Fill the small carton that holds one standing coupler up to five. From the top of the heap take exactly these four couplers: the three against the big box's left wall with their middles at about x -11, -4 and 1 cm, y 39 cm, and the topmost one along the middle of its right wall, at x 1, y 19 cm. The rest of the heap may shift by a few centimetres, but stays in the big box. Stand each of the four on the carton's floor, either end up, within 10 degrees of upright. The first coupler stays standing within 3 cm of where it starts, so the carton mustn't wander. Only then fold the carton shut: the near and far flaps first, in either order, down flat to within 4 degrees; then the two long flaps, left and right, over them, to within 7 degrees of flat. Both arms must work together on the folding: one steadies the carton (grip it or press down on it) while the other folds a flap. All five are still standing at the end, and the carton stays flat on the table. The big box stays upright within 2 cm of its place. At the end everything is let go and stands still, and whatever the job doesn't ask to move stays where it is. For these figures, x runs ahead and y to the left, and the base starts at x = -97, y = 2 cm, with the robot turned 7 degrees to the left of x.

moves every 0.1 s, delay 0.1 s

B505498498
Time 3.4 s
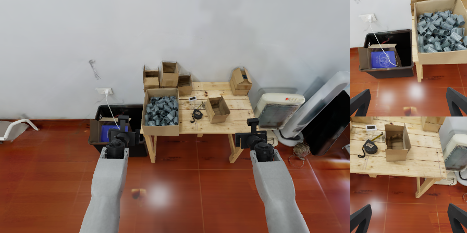C554 R590680357509561578599485500089e580648206 L444679358493561579599512500089e454648207 E500553

L501497502 B509497499
L501497502 B514495500
L501498502 B517493500
B518492500
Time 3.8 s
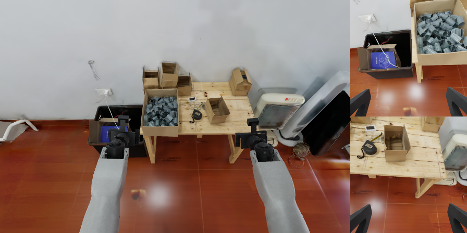C554 R587684360510561578599485499089e576652209 L440683362493561579599512500089e450652211 E500553

B518492500
B519492500
B519493500
B519493500
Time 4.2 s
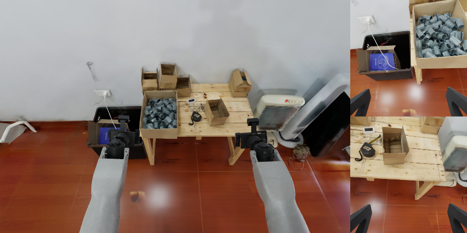C553 R592682359511561578599485498089e578651208 L445681363494561579599512498089e452650212 E500553

B518492500
B518492500
B518492500
B518492500
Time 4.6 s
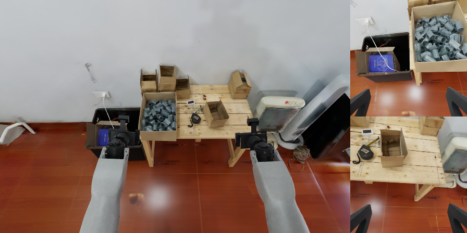C553 R588685362509561578599485500089e577654211 L442684364493561579599512500089e452653213 E500553

B519492500
B519492500
B519492500
B518492500
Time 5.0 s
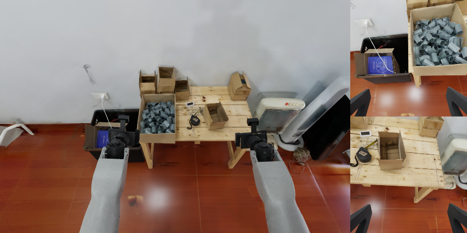C553 R586684364508561578599485501089e577652213 L439682364492561578599512501089e451652213 E500553

B518493500
B518493500
B518493500
B519492500
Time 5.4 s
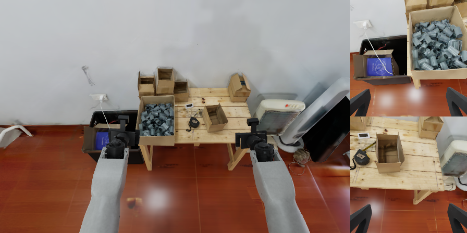C554 R586684359509561578599485500089e575653209 L439683361493561579599512500089e449653210 E500553

B519492500
B519492500
B518492500
B518492500
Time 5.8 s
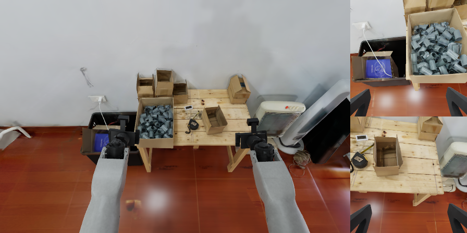C553 R584680366509561578599485500089e574648215 L438679367492561579599512500089e448648216 E500553

B518492500
B518492500
B518492500
B518493500
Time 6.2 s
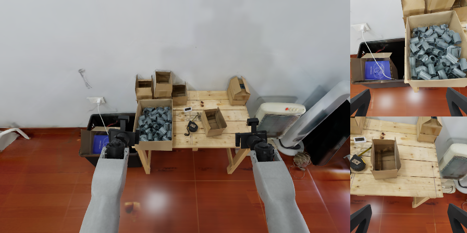C553 R588681363509561578599485500089e578649212 L442679365493561579599512500089e452649213 E500553

B518493500
B519493500
B519492500
B519492500
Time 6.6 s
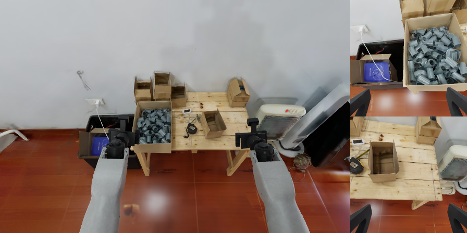C553 R588682362510561578599485499089e576651211 L441681365493561579599512500089e450651213 E500553

B519492500
B518492500
B518492500
B518492499
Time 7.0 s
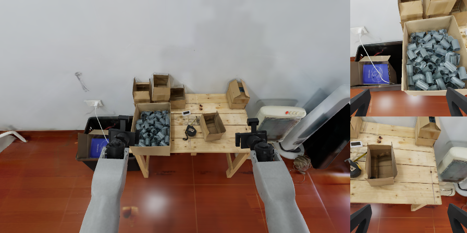C553 R585683365509561578599485500089e574651214 L438681366493561579599512500089e448651215 E500553

B518492500
B518492500
B518493500
B519493500
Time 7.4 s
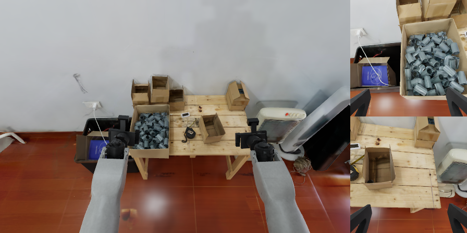C553 R584682364509561578599485500089e574650213 L437680366493561579599512500089e448650214 E500553

B519493500
B519492500
B518492500
B518492500
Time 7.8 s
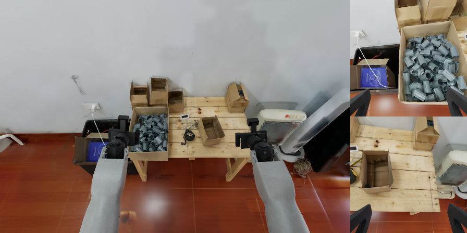C553 R589683361510561578599485499089e578651210 L442682363493561579599512499089e452651212 E500553

B518492500
B518492500
B519492500
B519492500
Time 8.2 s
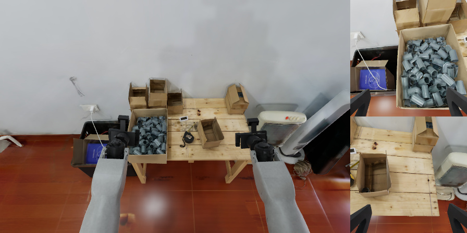C553 R589685364509561578599485500089e579653213 L442684365492561579599512500089e453653214 E500553

B519492500
B518492500
B518492500
B518493500
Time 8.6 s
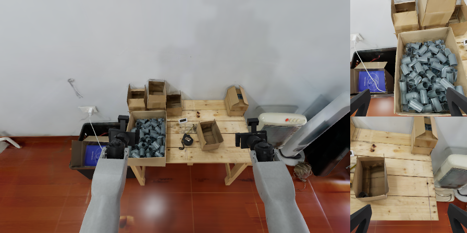C553 R592683355510561578599485499089e580651204 L445682358493561579599512499089e454651207 E500553

B518493500
B519493500
B519492500
B519492500
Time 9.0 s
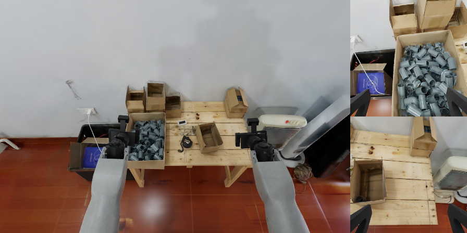C553 R590685363509561578599485500089e580653212 L443683364492561579599512501089e454653213 E500553

B518492500
B518492500
B518492500
B518492500
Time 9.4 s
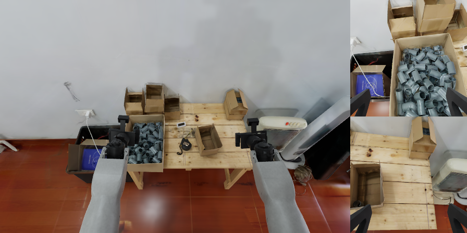C553 R592683361510561578599485499089e580651210 L445681363493561579599512499089e454651212 E500553

B519492500
B519492500
B519492500
B518492500
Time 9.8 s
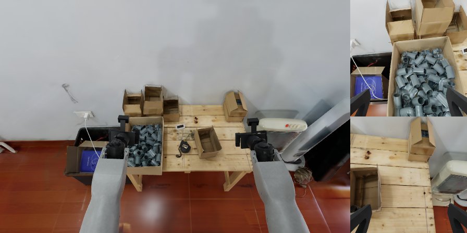C553 R589683364509561578599485500089e579651213 L442682365492561579599512501089e453651214 E500553

B518493500
B518493500
B518493500
B518492500
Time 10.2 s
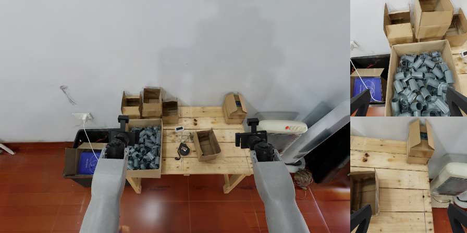C553 R589683361509561578599485499089e577651211 L442682364493561579599512500089e451651212 E500553

B519492500
B519492500
B519492500
B518492500
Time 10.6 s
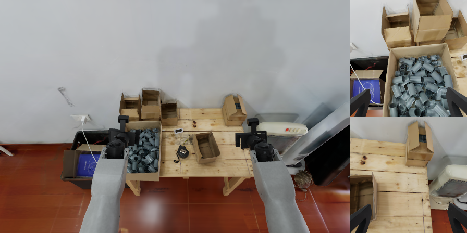C553 R591684362509561578599485500089e580652211 L444683364493561579599512500089e454652212 E500553

B518492500
B518492500
B518493500
B519493500
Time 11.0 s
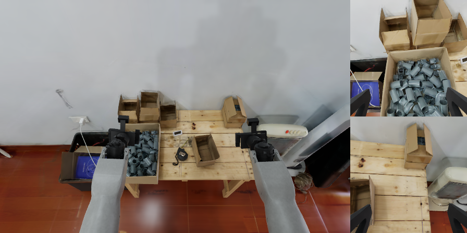C553 R590684364509561578599485501089e581652213 L444682365492561579599512501089e455652214 E500553

B519493500
B519492500
B518492500
B518492500
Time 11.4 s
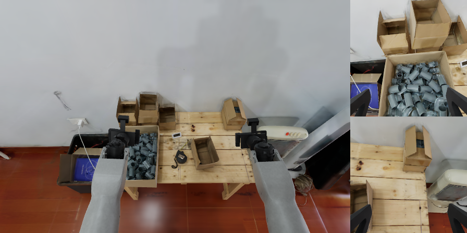C553 R588685363509561578599485500089e578653212 L442683365493561579599512500089e452653214 E500553

B518492500
B518492500
B518492500
B518492500
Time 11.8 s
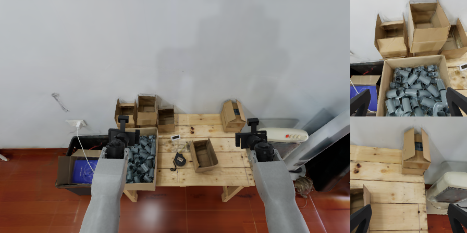C553 R591684364509561578599485500089e581652213 L444683365492561579599512500089e455652214 E500553

B519492500
B519492500
B519492500
B519493500
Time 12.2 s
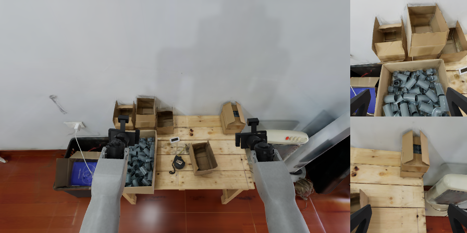C553 R591681365509561578599485501089e582649214 L445680365492561579599512501089e456649214 E500553

B518493500
B518493500
B518492500
B518492500
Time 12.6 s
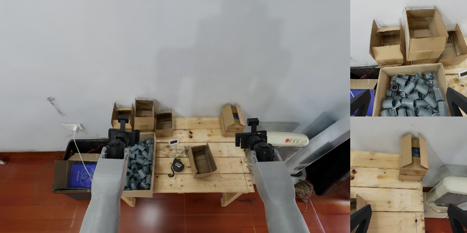C553 R591684362510561578599485498089e578653211 L445683366494561579599512498089e453653214 E500553

B518492500
B519492500
B519492500
B519492500
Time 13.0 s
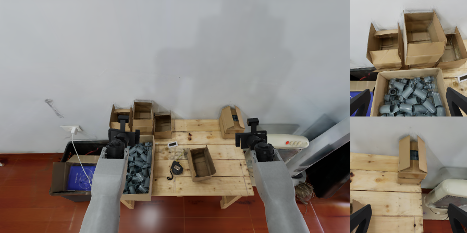C554 R590684359510561578599485499089e579653208 L444683362493561579599512499089e453653211 E500553

B518492500
B518492500
B518493500
B518493500
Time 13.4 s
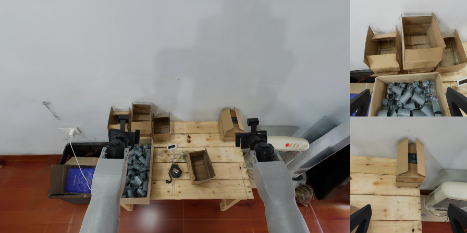C553 R591682364510561578599485499089e579650213 L444680367493561579599512499089e453650215 E500553

B519493500
B519492500
B519492500
B518492500
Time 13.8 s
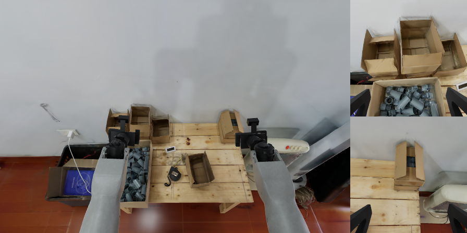C554 R584683365508561578599485501089e575652214 L437682365492561578599512501089e449651214 E500553

B518492500
B518492500
B518492500
B514494500
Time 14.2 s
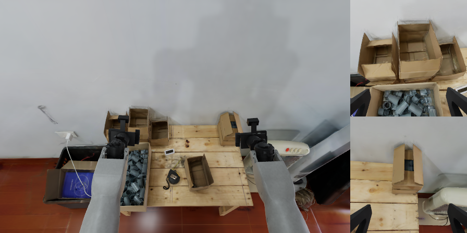C553 R589684363509561578599485500089e578653212 L442683365493561579599512500089e452652213 E500553

B509496500
B505497500
hold
hold
